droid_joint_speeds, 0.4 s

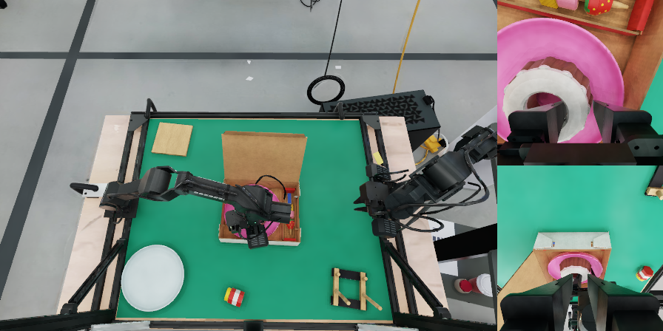R joints 34 51 62 -76 17 33, -60 -285 231, 3 51 -86, -100 5 0, 15. L joints -8 137 118 -70 0 162, -67 1 46, -1 0 -100, -99 -17 1, 34. Camera -284 9 1012, 40 1 -91, 1 -100 -1

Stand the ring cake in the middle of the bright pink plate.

[0.00, 0.00, 0.00, 0.00, 0.00, 0.00, 0.80, 0.00, 0.00, -0.04, 0.04, 0.00, 0.00, 0.63]
